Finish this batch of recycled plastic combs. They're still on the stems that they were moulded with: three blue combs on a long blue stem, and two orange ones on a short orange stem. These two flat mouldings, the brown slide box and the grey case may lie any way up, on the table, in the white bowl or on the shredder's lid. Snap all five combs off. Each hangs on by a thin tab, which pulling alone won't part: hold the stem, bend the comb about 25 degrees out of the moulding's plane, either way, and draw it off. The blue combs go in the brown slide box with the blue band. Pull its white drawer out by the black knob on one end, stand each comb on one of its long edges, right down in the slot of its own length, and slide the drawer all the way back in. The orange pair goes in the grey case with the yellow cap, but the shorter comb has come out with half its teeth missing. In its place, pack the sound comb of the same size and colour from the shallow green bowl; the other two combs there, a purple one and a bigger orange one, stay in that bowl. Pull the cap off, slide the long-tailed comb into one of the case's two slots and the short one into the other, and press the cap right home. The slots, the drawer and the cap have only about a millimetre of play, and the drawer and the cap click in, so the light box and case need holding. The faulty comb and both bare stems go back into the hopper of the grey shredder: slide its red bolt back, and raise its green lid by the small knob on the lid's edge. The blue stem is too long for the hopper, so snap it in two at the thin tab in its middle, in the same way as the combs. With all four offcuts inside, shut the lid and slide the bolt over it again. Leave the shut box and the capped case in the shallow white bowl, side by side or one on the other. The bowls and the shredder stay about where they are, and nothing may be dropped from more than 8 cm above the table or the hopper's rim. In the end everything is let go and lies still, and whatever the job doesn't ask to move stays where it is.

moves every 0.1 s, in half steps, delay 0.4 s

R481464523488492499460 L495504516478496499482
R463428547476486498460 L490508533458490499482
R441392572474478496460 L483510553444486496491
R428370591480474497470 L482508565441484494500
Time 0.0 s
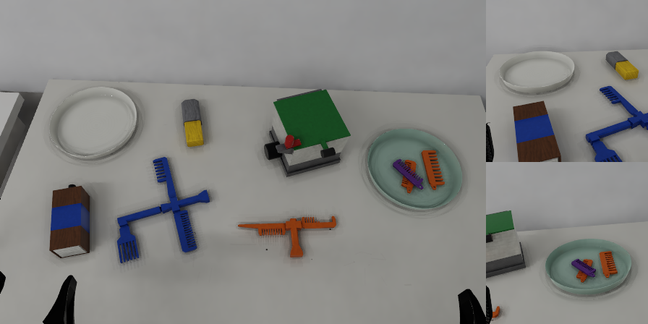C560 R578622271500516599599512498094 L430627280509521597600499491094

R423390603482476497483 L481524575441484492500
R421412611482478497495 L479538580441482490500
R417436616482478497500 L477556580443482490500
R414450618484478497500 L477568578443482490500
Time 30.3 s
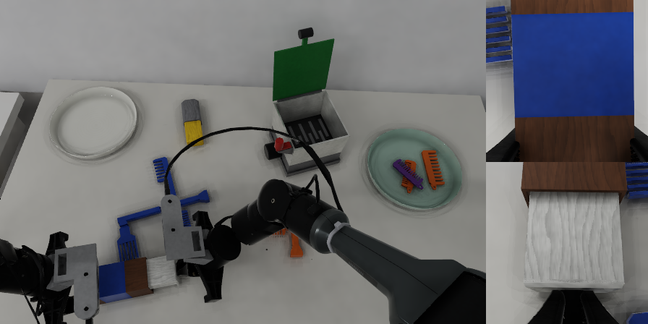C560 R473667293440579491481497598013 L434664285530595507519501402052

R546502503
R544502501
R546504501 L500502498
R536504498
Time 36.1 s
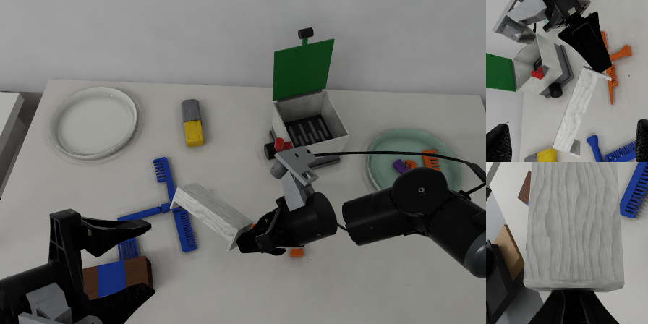C560 R498631291422563494552569551013 L472599278569553550497571429073

R499420512464542528490 L502458528509488483500
R496418506460540531490 L502458530509488485500
R494418496456538533490 L502466526507490487500
R491418491456536533490 L499476520505492492500
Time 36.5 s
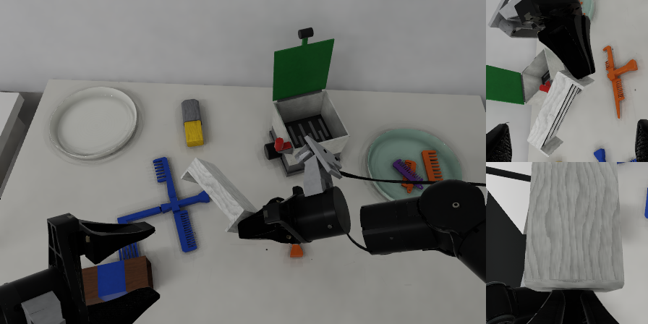C560 R498619292415552503552583519013 L474597276572549550498572431073

R489422483456530533490 L499490514502494496500
R487426479456524531490 L501496508
R482430469452518531490
R477432461450516529490
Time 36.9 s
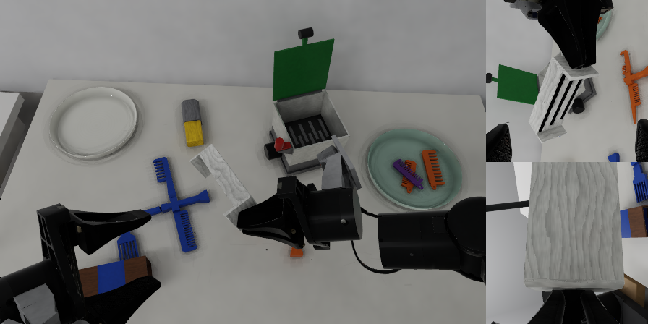C560 R497606289409540510539591486013 L474592278572543554505575434073

R477442461454510525490
R480450465459508521490
R482464477473506516490
R485470487481506511490
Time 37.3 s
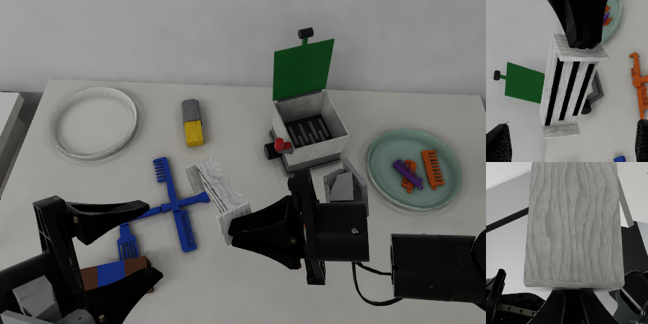C560 R495595281404527510520587455013 L475591280572542556508574434073

R490480507492506507490
R493488520500508504490
R496490526506508502490
R496490526508508501490
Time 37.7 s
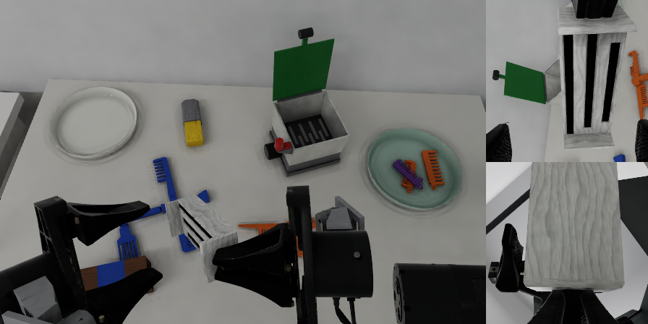C560 R491588271402519505511575435013 L474591280572542555507575434073

R496490526508508501490
R496490526508508501490
R496490524508506501490 L500508500
R497492516506504502490 L500516500
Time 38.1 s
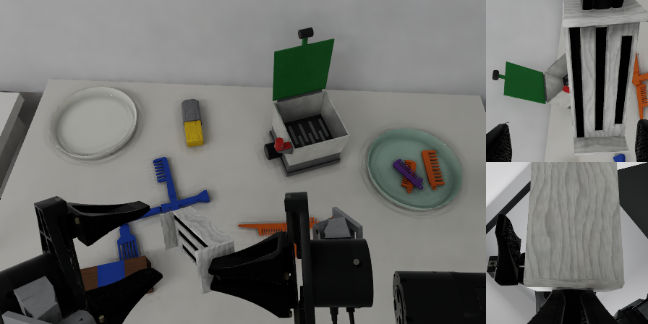C560 R491587269402518504510571431013 L474591280572542555507575434073

R497498510 L500516500
R498502506 L500516498
L502510496
L502508496
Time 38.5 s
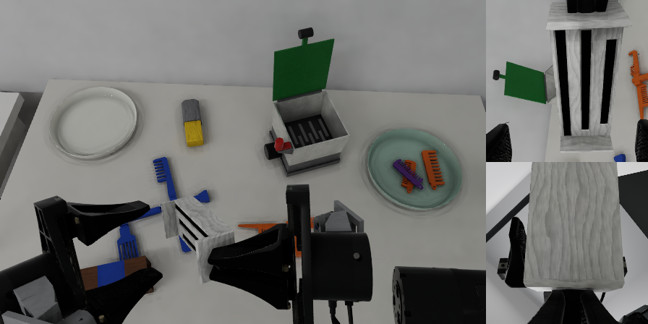C560 R491586271402517507508573433013 L474591280571542556507575434073

L500508496
L500508496
L500506496
L500504496
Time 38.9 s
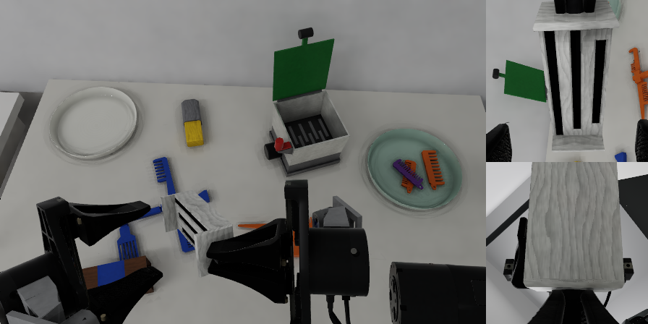C560 R490586272402517508507574433013 L474592280571542556507575435073

hold
hold
hold
hold
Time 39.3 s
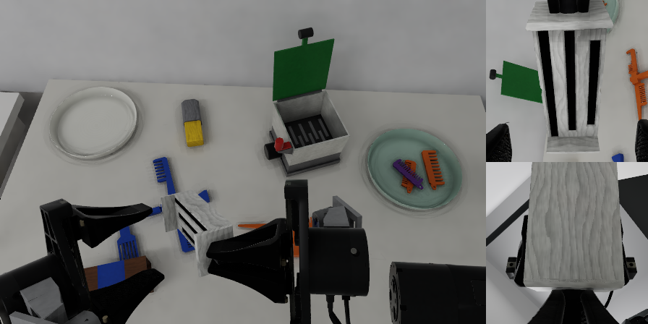C560 R490586272402517508507574433013 L475593280572543555507575434073

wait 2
L509506507
L517510513
L523512521500500498500
L524516526
L524518528
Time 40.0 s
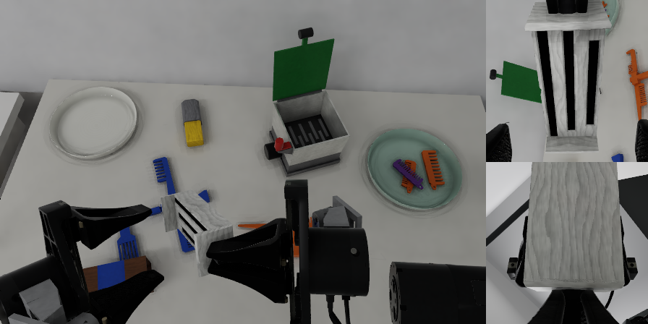C560 R490586272402517508507574433013 L475593280572542555507575434073

L526518528
L526516526
L524514524
L517510519
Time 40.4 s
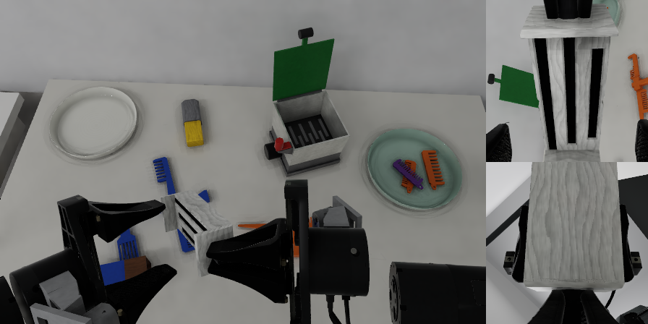C560 R490586272402517508507574433013 L478595282573541555507575434073

L515508515
L513506513
L515506511502502500500
L511504509
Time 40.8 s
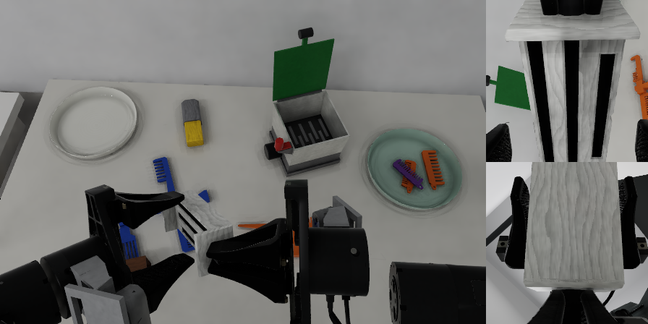C560 R490586272402517508507574433013 L482598286572542555508574433073

L511506509
L511504509
L509504507
L506502502
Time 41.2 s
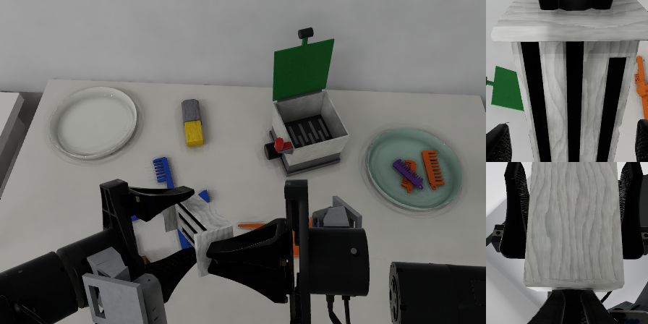C560 R490586272402517508507574433013 L484600288573542554508573433073

L504500498
L504498498
L502500498
hold
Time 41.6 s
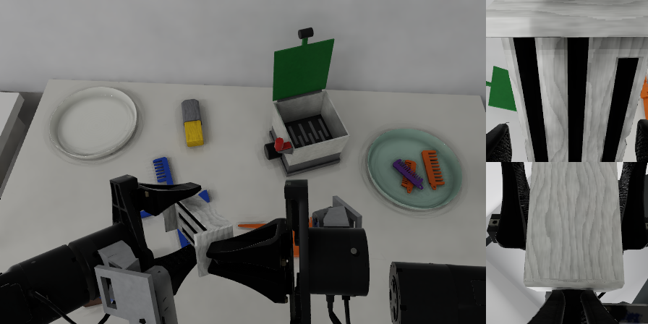C560 R490586272402517508507574433013 L486601290573542554508573432073

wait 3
L500500500502500502460
L500498500502500502460
L500498500500500500460
L500500500500500500460
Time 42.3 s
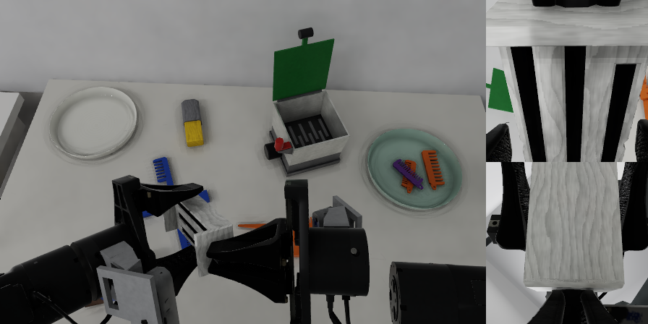C560 R490586272402517508507574433013 L486601290573542554508573433073

L500498500500500500460
L500498500500500500460
hold
hold
